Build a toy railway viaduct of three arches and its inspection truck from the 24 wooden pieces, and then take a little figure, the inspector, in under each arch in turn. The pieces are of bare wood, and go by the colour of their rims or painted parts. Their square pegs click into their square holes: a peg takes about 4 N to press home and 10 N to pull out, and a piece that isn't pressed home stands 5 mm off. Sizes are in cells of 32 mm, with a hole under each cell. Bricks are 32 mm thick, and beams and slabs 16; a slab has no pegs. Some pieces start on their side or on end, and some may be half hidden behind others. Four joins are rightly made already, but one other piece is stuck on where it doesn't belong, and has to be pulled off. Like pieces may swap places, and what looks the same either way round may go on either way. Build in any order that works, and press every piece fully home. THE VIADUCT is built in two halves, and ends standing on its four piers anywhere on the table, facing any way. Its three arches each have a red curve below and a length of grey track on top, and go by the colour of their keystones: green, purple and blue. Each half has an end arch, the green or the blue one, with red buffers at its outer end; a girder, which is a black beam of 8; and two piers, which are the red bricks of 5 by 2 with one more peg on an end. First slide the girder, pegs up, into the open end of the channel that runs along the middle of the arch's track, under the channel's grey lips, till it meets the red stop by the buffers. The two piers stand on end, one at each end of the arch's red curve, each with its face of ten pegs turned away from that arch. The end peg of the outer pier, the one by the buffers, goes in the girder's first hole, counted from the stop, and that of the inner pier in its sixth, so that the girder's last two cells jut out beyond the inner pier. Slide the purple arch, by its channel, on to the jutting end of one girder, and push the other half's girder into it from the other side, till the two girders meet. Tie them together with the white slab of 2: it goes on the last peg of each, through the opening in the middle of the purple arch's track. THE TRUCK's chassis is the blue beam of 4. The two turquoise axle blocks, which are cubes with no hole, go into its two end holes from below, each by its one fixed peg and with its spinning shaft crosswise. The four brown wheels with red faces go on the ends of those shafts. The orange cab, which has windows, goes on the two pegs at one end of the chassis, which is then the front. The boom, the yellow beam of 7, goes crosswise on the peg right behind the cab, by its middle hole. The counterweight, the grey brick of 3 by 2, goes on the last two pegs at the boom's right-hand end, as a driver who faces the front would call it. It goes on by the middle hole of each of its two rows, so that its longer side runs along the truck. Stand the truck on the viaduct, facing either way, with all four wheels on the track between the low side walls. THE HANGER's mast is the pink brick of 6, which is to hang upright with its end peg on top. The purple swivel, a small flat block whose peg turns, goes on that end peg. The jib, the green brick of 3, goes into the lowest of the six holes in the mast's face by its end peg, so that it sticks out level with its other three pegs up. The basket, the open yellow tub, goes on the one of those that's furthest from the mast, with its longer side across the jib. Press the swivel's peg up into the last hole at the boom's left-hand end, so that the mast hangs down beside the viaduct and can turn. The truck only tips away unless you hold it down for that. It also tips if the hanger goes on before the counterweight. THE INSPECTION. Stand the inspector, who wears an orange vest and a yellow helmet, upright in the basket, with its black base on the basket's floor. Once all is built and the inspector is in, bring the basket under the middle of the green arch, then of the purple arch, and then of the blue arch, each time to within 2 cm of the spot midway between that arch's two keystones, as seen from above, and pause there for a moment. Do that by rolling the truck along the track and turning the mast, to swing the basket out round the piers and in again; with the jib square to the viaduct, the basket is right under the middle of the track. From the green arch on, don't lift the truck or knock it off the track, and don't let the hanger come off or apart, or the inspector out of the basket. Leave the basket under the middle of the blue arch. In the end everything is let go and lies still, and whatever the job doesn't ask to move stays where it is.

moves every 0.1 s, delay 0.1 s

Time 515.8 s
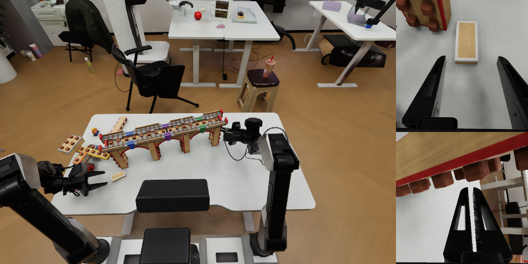C551 R534680400431534564514419558005 L400691335575550544551498414053

L499504503
L500501500
hold
hold
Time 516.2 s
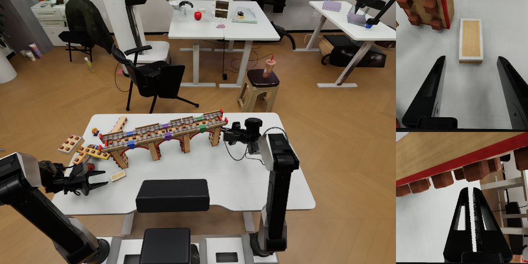C551 R534680400431534564514419558005 L399692336575550544551500414053

L505504502
L510507504
L515510505
L516511505
L514509504
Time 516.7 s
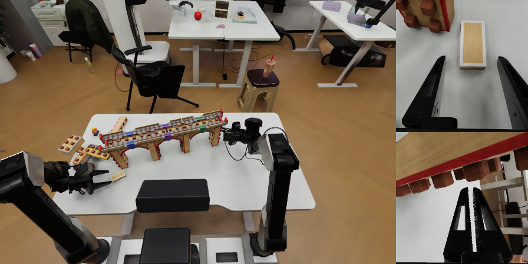C551 R534680400431534564514419558005 L403695338574550544551500414053

L512506503
L510505503
L509505502
L507504502
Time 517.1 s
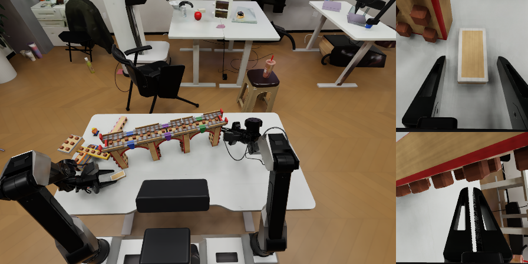C551 R534680400431534564514419558005 L407698340574550544551500414053

L506503501
L506503501
L506504502499501500500
L506504502
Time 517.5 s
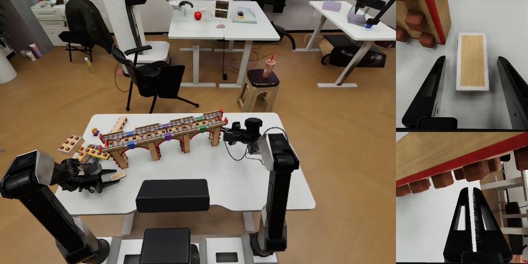C551 R534680400431534564514419558005 L409699341575550544550500414053

L503502501500501500460
L501501500500500500460
L500501499500500500462
L500501499500500500470
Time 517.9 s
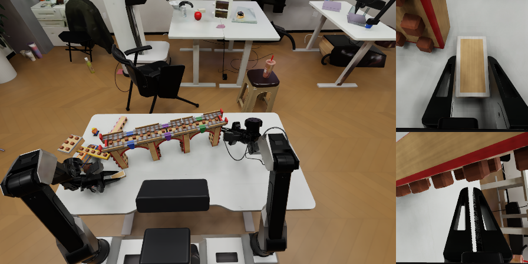C551 R534680400431534564514419558005 L410699342575550543550500413031

L500501499499500500470
L500501499499500500470
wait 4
R501494492499499501500 L500492500
R502487485 L501483500
R503478475499499502500 L507471493
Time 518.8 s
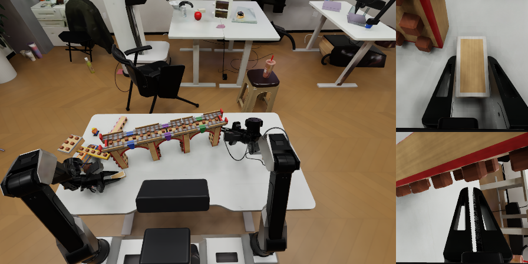C551 R534677398431534564514420558005 L410698341575551542550497413031

R503475468 L512461488
R503478469498499502500 L518462484502502500490
R502482473498499502500 L521468483502503500490
R502486475498500502500 L523472483502503500490
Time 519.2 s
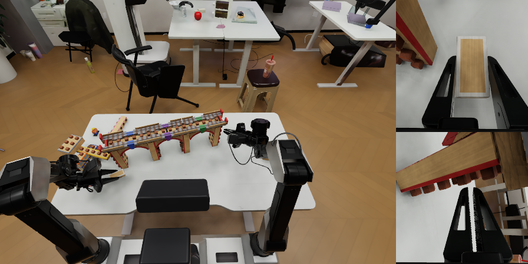C551 R536668387429533562515420559005 L416685336576551541549498413031

R500488474498499502500 L523470491502503500490
R499487474498498503500 L523467500503504500490
R498487475498499503500 L523466506504505501490
R496487475498499504500 L522466508504505501490
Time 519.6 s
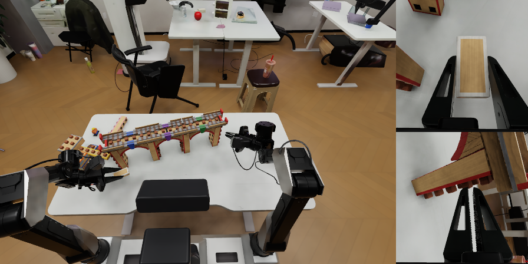C551 R536664379427532561516422561005 L424675335577551539546498411031

R493486475498497505500 L522466510504505500490
R492487475497496505500 L522466511504504499490
R495493484498498503500 L514478507503503499490
R492492487498497503500 L514478506503503499490
